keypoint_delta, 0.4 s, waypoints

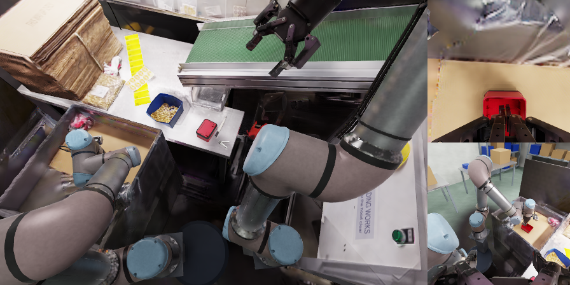R 95 353 372, -63 71 -33, -47 0 89, 88. L -515 948 343, -13 99 4, -95 -14 28, 4. Camera 998, -2 90 44, 100 2 0

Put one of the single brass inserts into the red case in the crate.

R500500500500500500500500500 L497525501504501498495500501
